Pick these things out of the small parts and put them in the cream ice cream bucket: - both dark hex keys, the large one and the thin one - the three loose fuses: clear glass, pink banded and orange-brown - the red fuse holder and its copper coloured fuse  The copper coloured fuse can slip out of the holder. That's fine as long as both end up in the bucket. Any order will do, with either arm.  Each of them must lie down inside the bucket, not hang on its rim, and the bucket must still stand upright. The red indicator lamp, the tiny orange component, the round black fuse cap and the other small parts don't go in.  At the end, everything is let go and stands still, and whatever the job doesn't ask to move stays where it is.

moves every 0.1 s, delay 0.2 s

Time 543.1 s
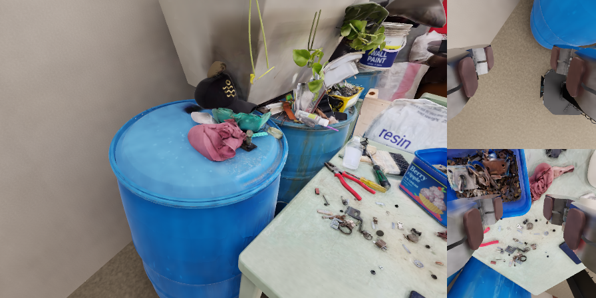C534 R671594347500600501495501400076e647494269 L370579300502596529600498500102e313530246 E500534

R488498506500504500500
R489498506500504499500
R493499504
R494500504500502500500
R492501504500504500500
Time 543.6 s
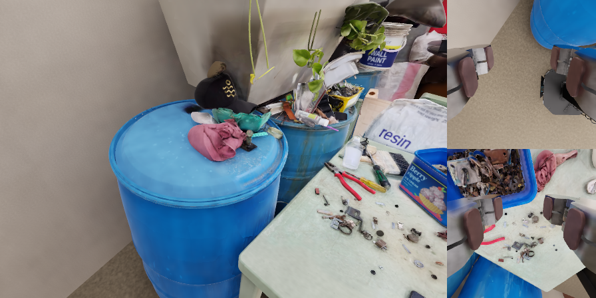C534 R665593350501600501487501401076e643492272 L370579300502596529600498500102e313530246 E500534

R492501504500504499500
R492500504
R493500504500502500500
R494501503500503500500
R495501503
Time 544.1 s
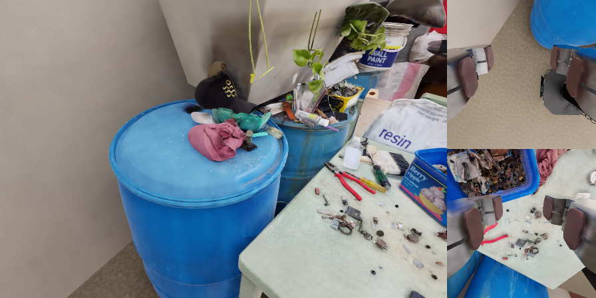C534 R660593352501600500481500402076e640492274 L370579300502596529600498500102e313530246 E500534

R495500503501502499500
R496500503
R496501501500501500500
R497500501
R497500502500502500500
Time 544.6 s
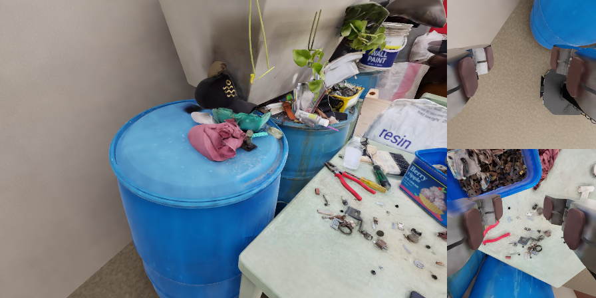C534 R657594354501600500478501403076e639492274 L370579300502596529600498500102e313530246 E500534

R497500502
R498500502
R498500501
R498501501500501499500
R498501501
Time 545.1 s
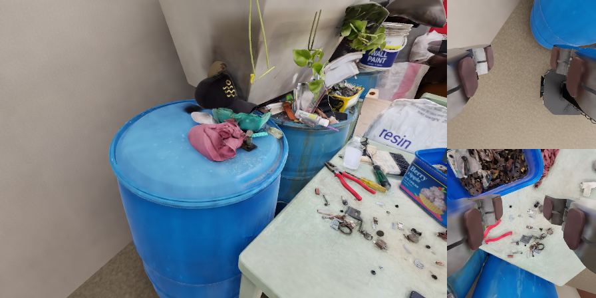C534 R656593355500600501476501403076e638492275 L370579300502596529600498500102e313530246 E500534

R498500501
R499500501500501500500
R499500501
R498500501500501499500
R498500502
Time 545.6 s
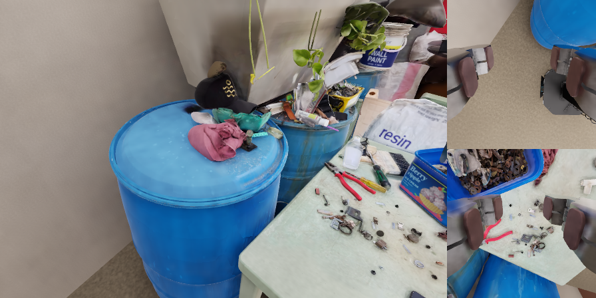C534 R655594355501600501474501403076e637492276 L370579300502596529600498500102e313530246 E500534

R498500501501501500500
R499500501
R499501500
hold
hold
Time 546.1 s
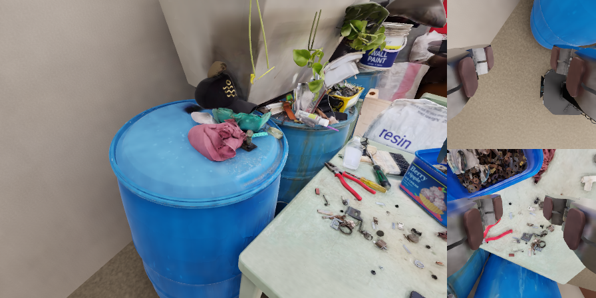C534 R653594356500600500473500404076e636491276 L370579300502596529600498500102e313530246 E500534

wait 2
R500500501500501499500e498500502
R498501503500503499500e497501504
R495503506500505500500e496502506
R493504508500507500500e494502508
R491506510500509499500e492502509
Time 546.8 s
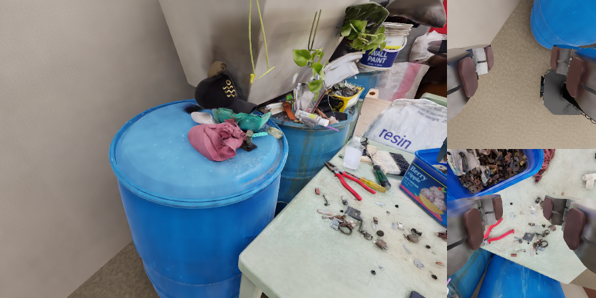C534 R653594356501600501469501405076e636491276 L370579300502596529600498500102e313530246 E500534

R488507513500511498500e491503511
R485508515500512498500e489504513
R483511517501513499500e487504514
R481512518501515499500e486505515
R479513518501516499500e486507517
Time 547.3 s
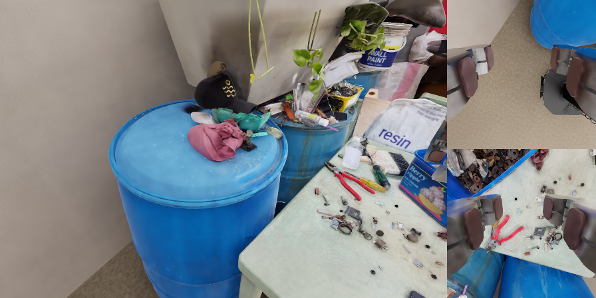C534 R646597363503600501451502413076e631493282 L370579300502596529600498500102e313530246 E500534

R475515519501517499500e484508518
R474517519500518499500e483509519
R471519519500518499500e483510520
R469520519501519499500e482510518
R468521518501519500500e482510516
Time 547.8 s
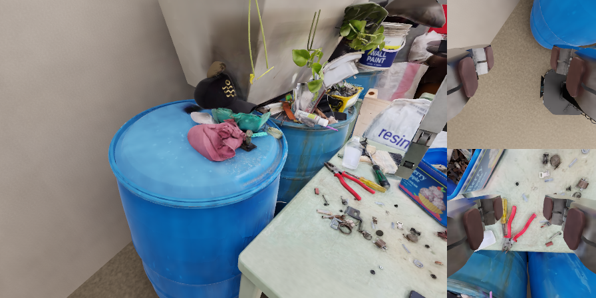C534 R634605373504600501425504434076e623496290 L370579300502596529600498500102e313530246 E500534

R468522517501519500500e482511516
R466523515501519500500e482511516
R465524513501519501500e482512515
R465524512501518501500e482513515
R466524511500518501500e482514515
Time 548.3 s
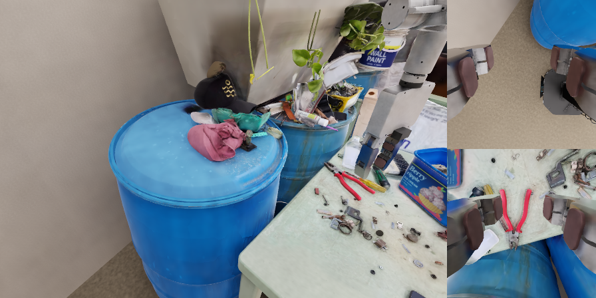C534 R618616382505600502406505466076e614502299 L370579300502596529600498500102e313530246 E500534

R465523509500517501500e483514514
R466523507500516501500e484513512
R467522505500515502500e485512510
R471520504500514501500e486512509
R474518503499512501500e487511509
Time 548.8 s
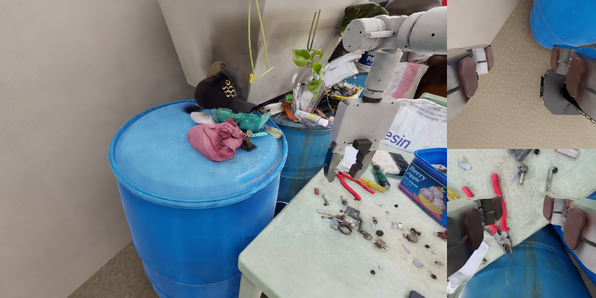C534 R600628388503600502400503499076e606508306 L370579300502596529600498500102e313530246 E500534

R475516502499510501500e489511508
R479514502500509501500e491508505
R483511501500507501500e493505503
R489508500500506500500e495504503
R493505499500503500500e497503502
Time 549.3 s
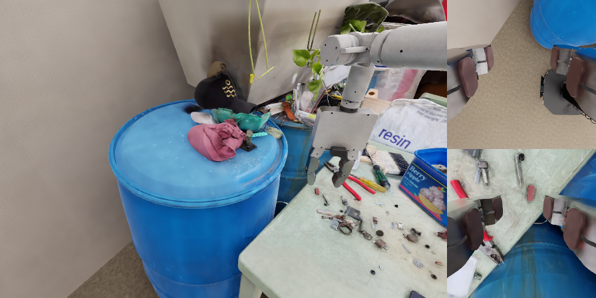C534 R588636390501600501402501519076e601513310 L370579300502596529600498500102e313530246 E500534

R497502500e498502501
hold
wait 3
R500503499500501500487
R500505498499502500487
R500505498
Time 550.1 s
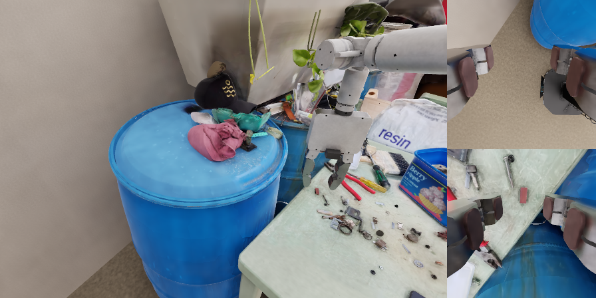C534 R585638389500600501403500523067e599514310 L370579300502596529600498500102e313530246 E500534

R499505499500502500500
R499504499500502500487
R500504499500501500489
R500504499
R500504499500501500500
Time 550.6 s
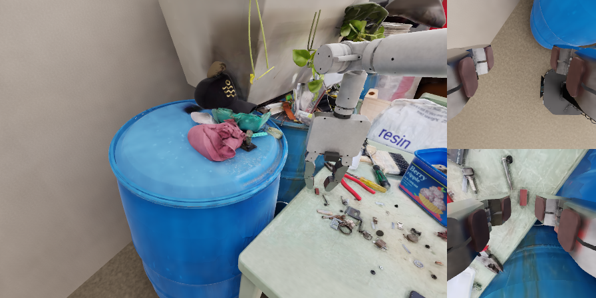C534 R585640389501600500403500526050e599515311 L370579300502596529600498500102e313530246 E500534

R500503499
R500503499500501500500
R500502500
R500502500500501500488
R500502500500501500488
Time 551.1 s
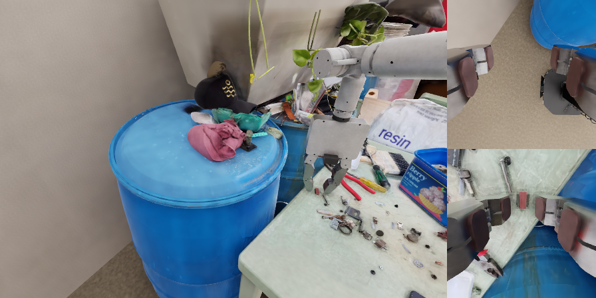C534 R585642388501600500404500527050e599515311 L370579300502596529600498500102e313530246 E500534

R500502500
R500502500
R500502500
R500503500500500500494
R501503500500500500492
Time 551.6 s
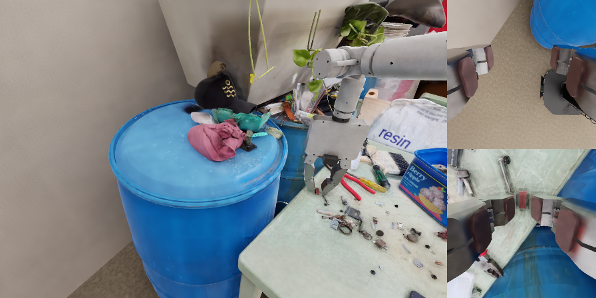C534 R585643388501600500404500528038e599515311 L370579300502596529600498500102e313530246 E500534

R500502500
R500501500500500500496
R500502500500500500492
R500502500500500500496
R500501500500500500493
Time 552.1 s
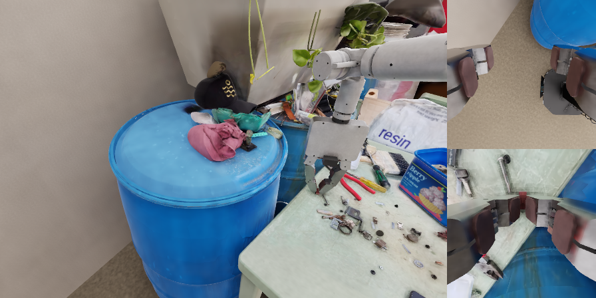C534 R585644388500600500404500528023e600515311 L370579300502596529600498500102e313530246 E500534

R498500499
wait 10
R500499500501500500508
R500497500501500500508
R501497499500500500515
R501499500500500500511
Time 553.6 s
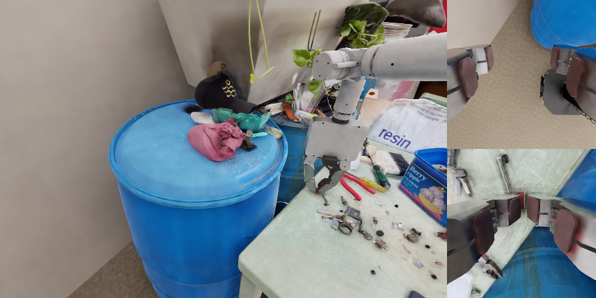C534 R584643389500600501404500528023e600514310 L370579300502596529600498500102e313530246 E500534

hold
R501502500
R500503500
R500502500
R500502500
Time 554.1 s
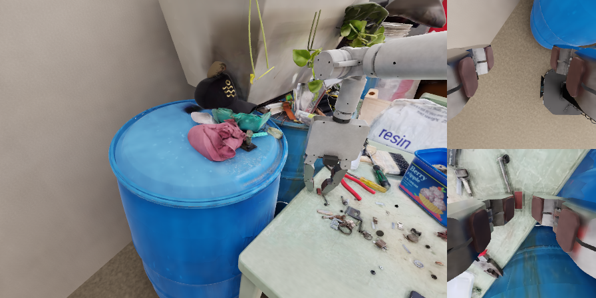C534 R585643388500600501404500528036e600514310 L370579300502596529600498500102e313530246 E500534

hold
R500502500
hold
hold
hold
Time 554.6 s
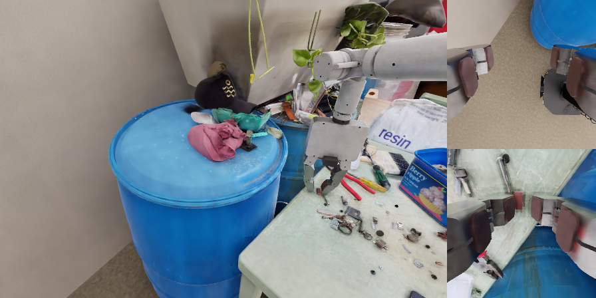C534 R585644388500600501404500528037e600514310 L370579300502596529600498500102e313530246 E500534

hold
hold
hold
hold
hold
